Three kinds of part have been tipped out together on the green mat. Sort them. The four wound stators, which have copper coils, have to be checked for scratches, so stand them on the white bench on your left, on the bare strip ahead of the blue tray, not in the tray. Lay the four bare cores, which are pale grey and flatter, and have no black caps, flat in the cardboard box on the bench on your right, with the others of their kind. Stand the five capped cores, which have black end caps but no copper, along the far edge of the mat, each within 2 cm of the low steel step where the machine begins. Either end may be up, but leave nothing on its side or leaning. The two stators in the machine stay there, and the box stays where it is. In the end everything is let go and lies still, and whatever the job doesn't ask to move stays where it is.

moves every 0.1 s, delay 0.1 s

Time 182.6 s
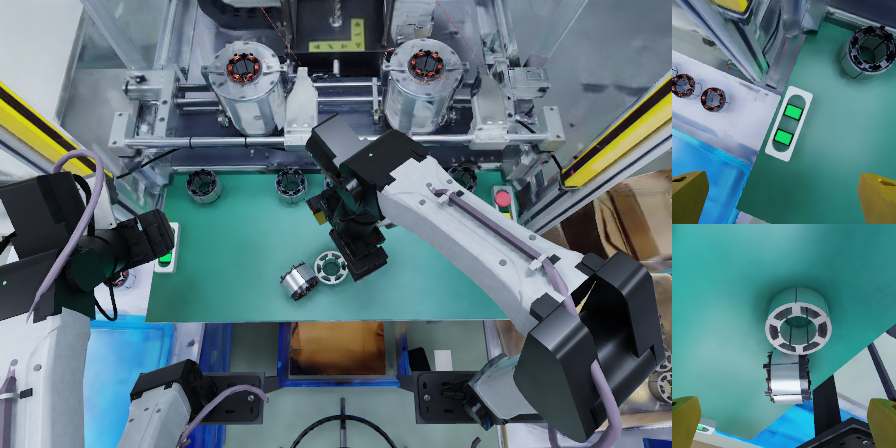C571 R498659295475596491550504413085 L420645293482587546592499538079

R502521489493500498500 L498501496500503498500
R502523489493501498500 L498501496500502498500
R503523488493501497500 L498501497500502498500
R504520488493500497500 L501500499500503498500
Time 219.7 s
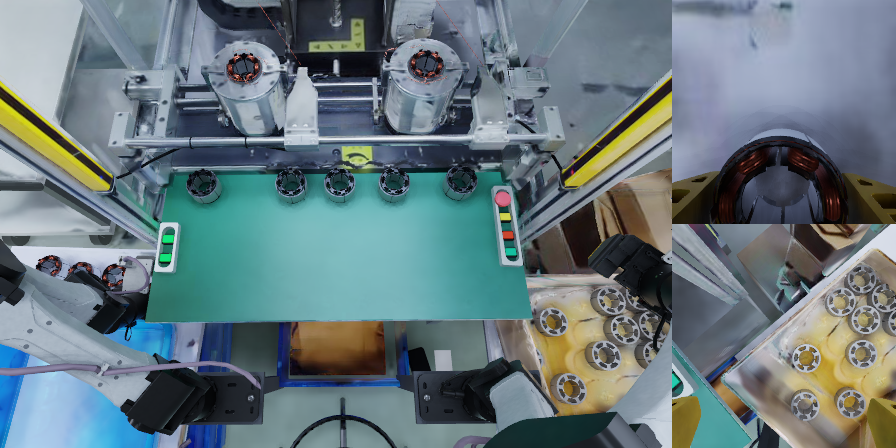C571 R610652281528591532575500434085 L396730287503592538600497500060

L497503513504501500490
L498501511503501500490
L499499510503501500490
L499498510
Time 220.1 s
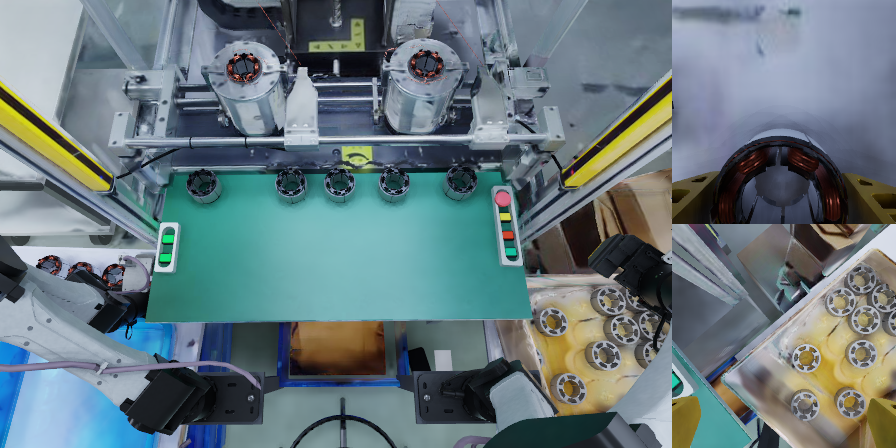C571 R610652281528591532575500434085 L395732288502592540600497500060

L499498510
L499498509
L498497509
L498497509
L498497508
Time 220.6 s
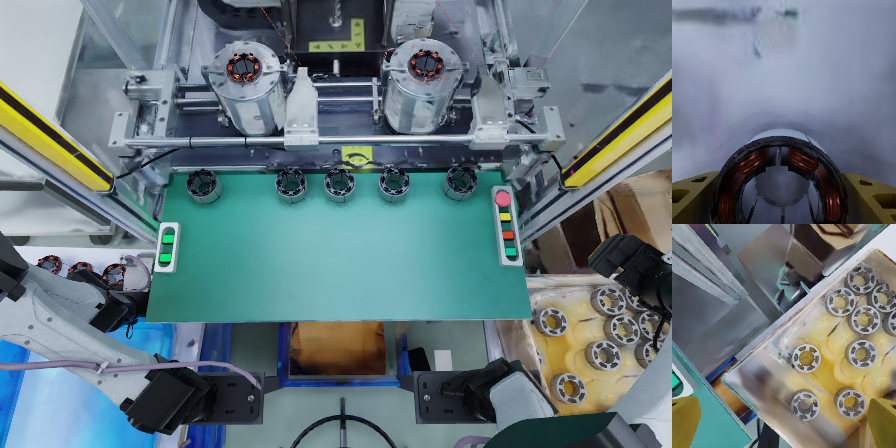C571 R610652281528591532575500434086 L395732289503592540600497499060

L499497506
L500498503
L500498502
L500499502
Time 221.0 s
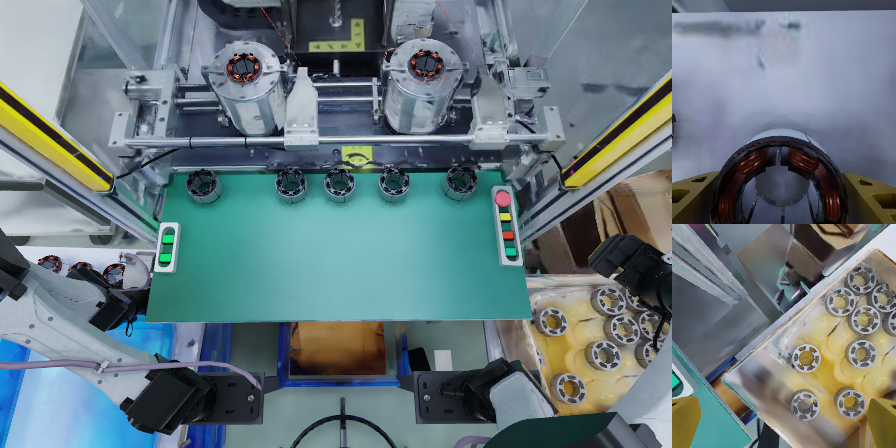C571 R610652281528591532575500434086 L395732290503591541600498499060

hold
hold
hold
hold
L499499500500500500526
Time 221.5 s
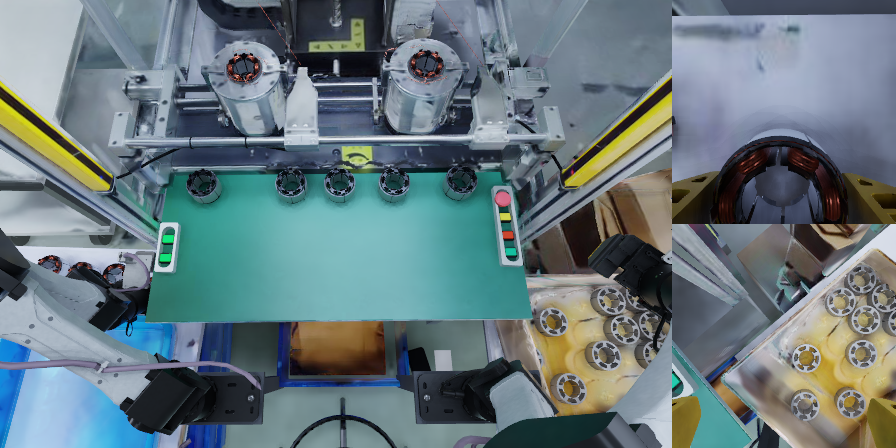C571 R610652281528591532575500434086 L395731291503591542600497499060

L499499500500500500526
L499499500500500500522
L500500497
L499500497
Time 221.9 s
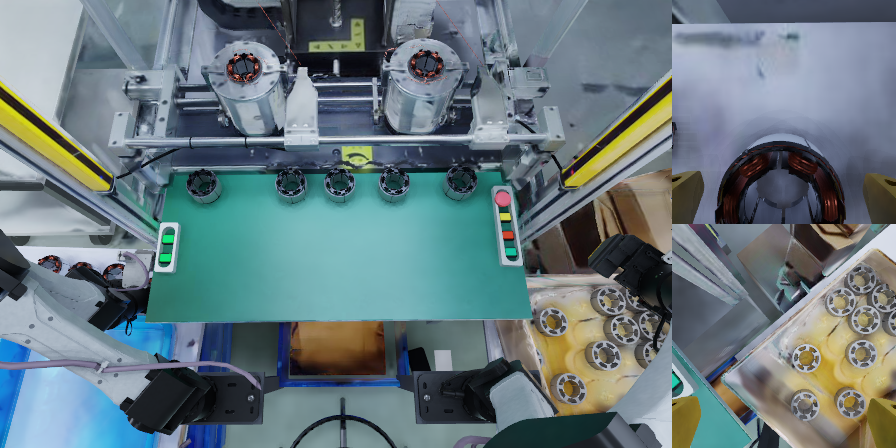C571 R610652281528591532575500434086 L395731292504590543600497499084

L499500497
L499500497
L496488494500500503500
L492475491501500504500
L490465487501500504500
L489464482500500503500
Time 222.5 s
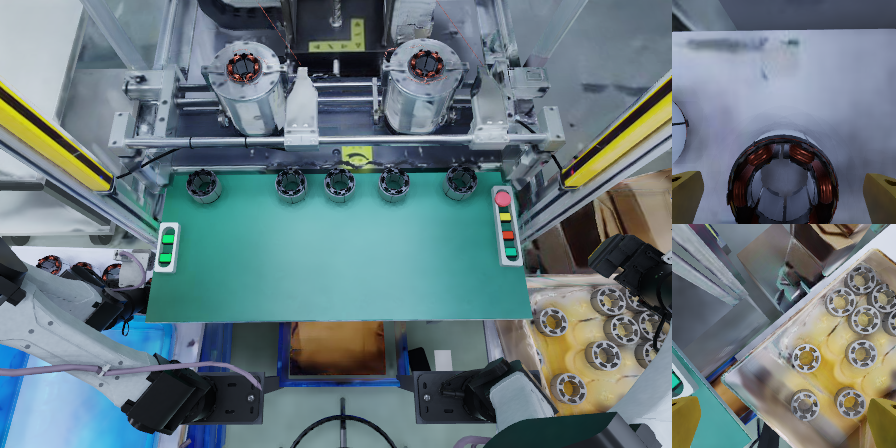C571 R610652281528591532575500434086 L393724290502590544600498499084

L480472485
L472480489500500502500
L461487495501500501500
L454488500
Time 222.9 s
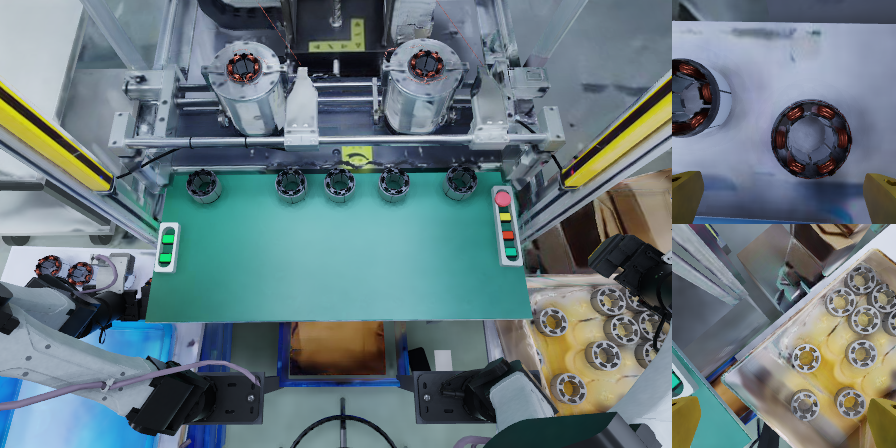C571 R610652281528591532575500434086 L388718286502591542600497502084

L451489502502501501500
L454492501502501500500
L457497500501500499500
L461502498
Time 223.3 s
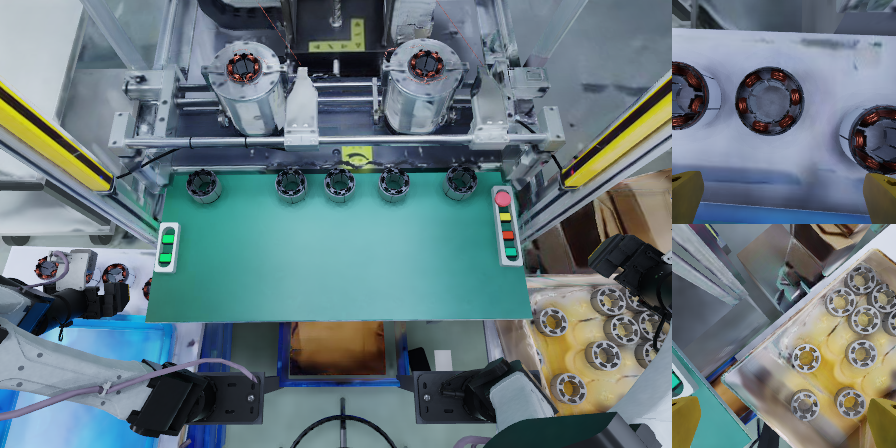C571 R610652281528591532575500434086 L371712287500591542600498504084

L462504498501500497500
L461503498501499497500
L460502499
L461502500501499498500
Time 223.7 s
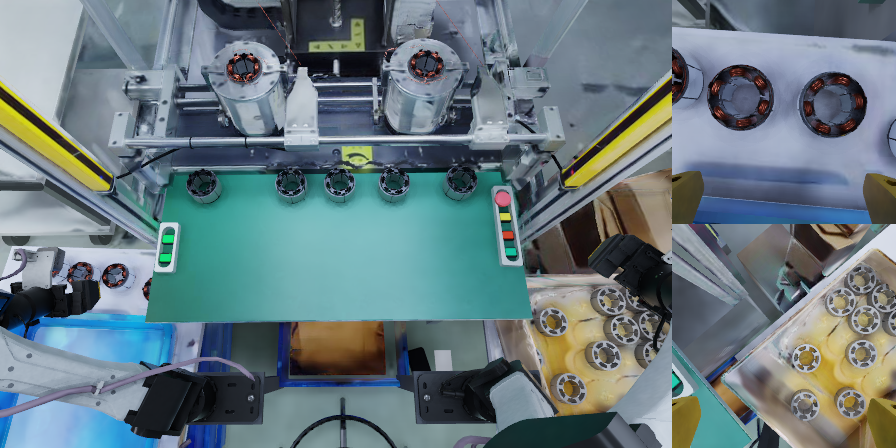C571 R610652281528591532575500434086 L358710287501591542600496506084

L461501500501498499500
L461501499501497498500
L462499498501496498500
L463497497502495498500
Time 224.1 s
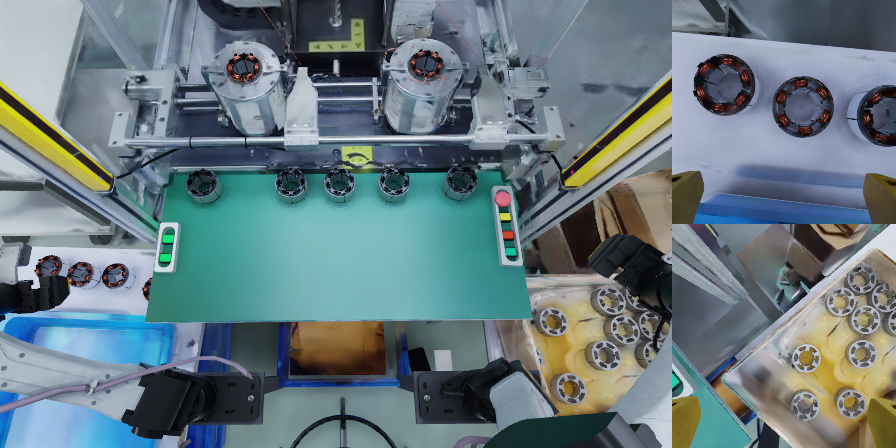C571 R610652281528591532575500434086 L343707288500590543600496509084

L472490496501492498500
L480484495501489498500
L498478494501487497500
L509469493501485498500
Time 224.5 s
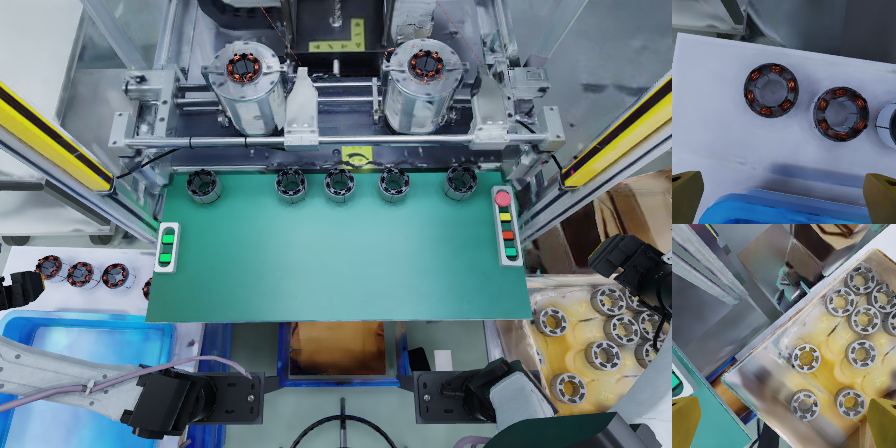C571 R610652281528591532575500434086 L335702288497590543599496515084

L525455491500483500500
L534447491500482502500
L542449489499482501500
L548454492499482500500
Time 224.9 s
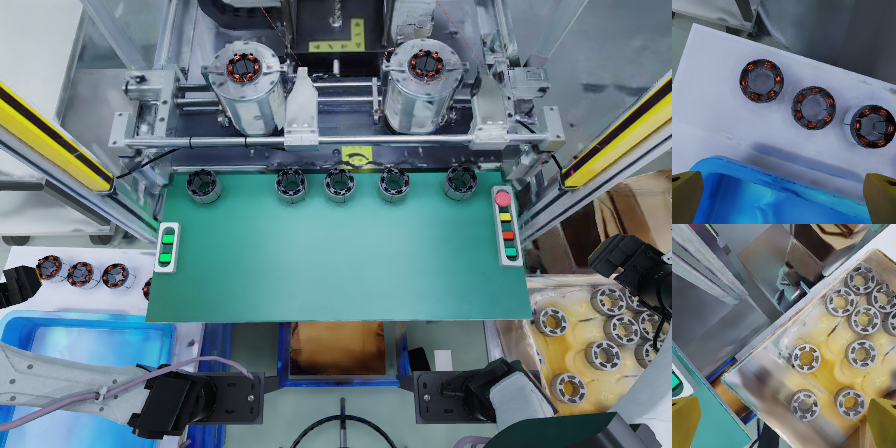C571 R610652281528591532575500434086 L344688285491590544595495530084

L550460492498483499500
L550462490498482499500
L551464489498482499500
L552465487498482499500
